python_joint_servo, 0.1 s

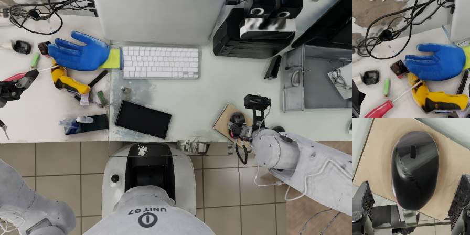R joints -107 56 78 -137 66 21 0, 296 -330 51, 29 -4 -96, -13 -99 0, 87. L joints 83 -85 -122 -128 51 -33 -64, 456 334 220, 92 -27 -27, -29 -96 -2, 120. Camera 302 -6 724, 3 -13 -99, 0 -99 13
right.servo_j([-1.859, 0.971, 1.368, -2.392, 1.146, 0.373, -0.002])
right.gripper.move(0.087)
left.servo_j([1.453, -1.481, -2.126, -2.235, 0.896, -0.579, -1.109])
left.gripper.move(0.120)

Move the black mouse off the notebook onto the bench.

right.servo_j([-1.899, 0.958, 1.375, -2.388, 1.141, 0.380, -0.033])
right.gripper.move(0.086)
